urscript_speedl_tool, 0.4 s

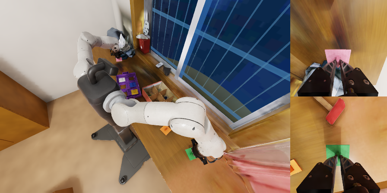R 328 828 104, 0 100 0, 29 0 -96, 7. L -322 791 1135, -9 93 37, -97 0 -24, 7. Camera 913, 0 82 58, 100 0 0

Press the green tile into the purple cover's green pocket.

speedl(in_tool([0.000, -0.001, -0.016, 0.00, 0.00, -0.01]), a=5) # right
rq_move(255) # right
speedl(in_tool([0.000, 0.000, 0.000, 0.00, 0.00, 0.00]), a=5) # left
rq_move(255) # left
